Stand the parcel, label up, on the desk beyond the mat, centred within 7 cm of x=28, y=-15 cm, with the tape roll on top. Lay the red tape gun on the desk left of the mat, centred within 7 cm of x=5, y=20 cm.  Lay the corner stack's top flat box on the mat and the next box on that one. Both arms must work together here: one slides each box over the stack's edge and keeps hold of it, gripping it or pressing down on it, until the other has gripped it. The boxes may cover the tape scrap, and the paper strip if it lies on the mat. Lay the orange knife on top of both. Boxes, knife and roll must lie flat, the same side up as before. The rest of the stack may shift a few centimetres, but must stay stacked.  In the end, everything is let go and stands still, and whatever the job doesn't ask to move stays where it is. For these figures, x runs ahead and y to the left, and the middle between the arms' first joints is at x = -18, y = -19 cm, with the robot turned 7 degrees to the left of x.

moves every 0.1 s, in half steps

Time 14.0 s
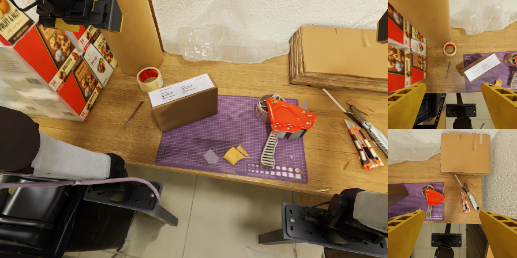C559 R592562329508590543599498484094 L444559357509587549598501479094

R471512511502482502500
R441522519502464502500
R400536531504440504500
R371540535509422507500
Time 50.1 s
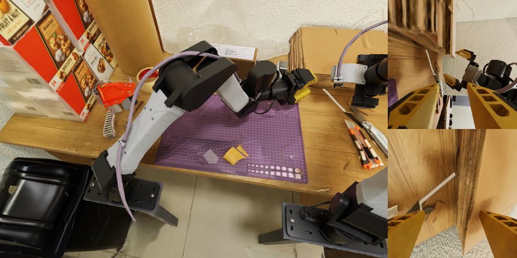C559 R616627360513588545518453586094 L582622362598507520507400501047

R499512494
R499512492
R499512492
R499510494
R499510494
R499510494
R500480496
R500452498
R505414516 L509500511500500500485
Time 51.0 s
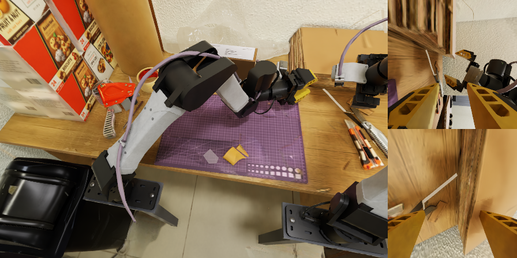C559 R616626359510591540519458589094 L582622362598507520507400500043

R513382537 L516502523500500502485
R522360566511500493500 L521502530498500502488
R525360576511502493500 L517502533500500500494
R518420569509502493500 L511500533
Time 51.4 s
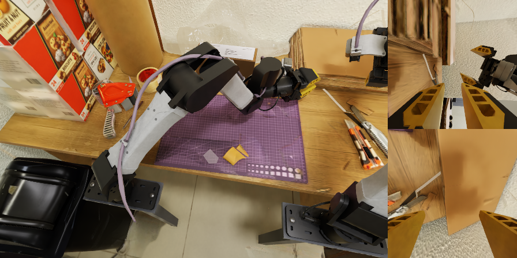C559 R620609367510591541519458589094 L586621365598507520507400500027

R509476561509502493500 L505502536
R499526538504502496500 L501504538
R500544528 L499502536
R497518514506502495500 L498502526
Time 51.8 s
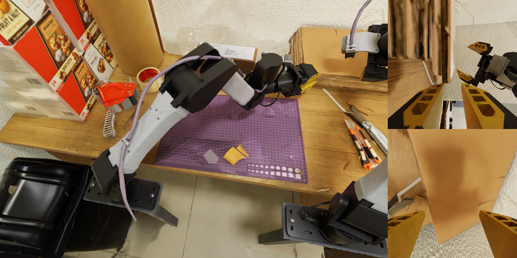C559 R622615374511590542518456588094 L587621370598506521507400500027

R492502501 L495502516
R490488499 L497502508
R492484503 L497504506
R492482503 L497504508
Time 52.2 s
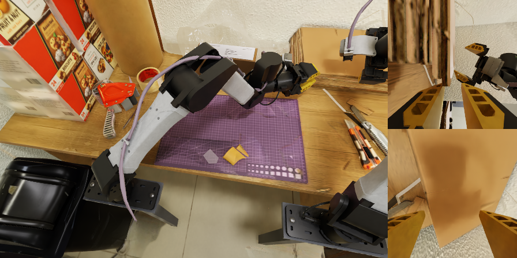C559 R622617374511590542519456588094 L588621371598506521507400500027

R492482501 L497504508
R492484501 L495502508
R494482501 L495502506
R498478502
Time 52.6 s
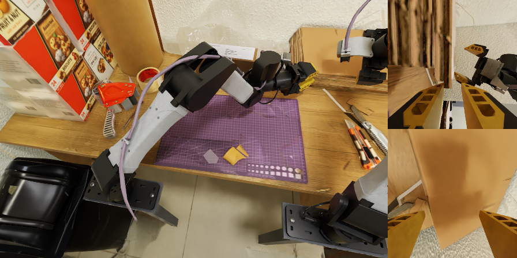C559 R620618374512590541519457588094 L587622372598507520507400500027

R502476502
R502478502
R502482502
R500490500
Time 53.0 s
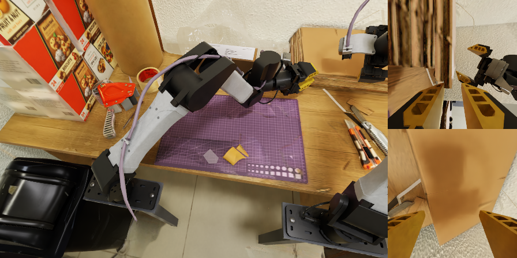C559 R620615374513589543519455587094 L587622372598507520507400501027

hold
hold
hold
R500530500 L502500498498500500504
R500558500
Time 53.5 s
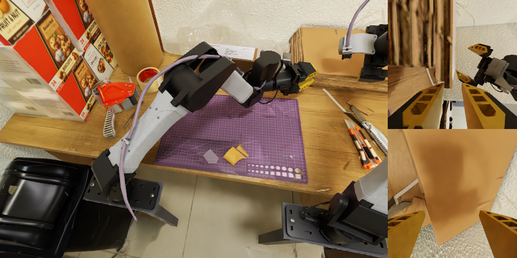C559 R621616375514588545518453586094 L587622372598507520507400501029

R497578494
R495586492492500505500
R497586492490500505500
R497590492490500505500
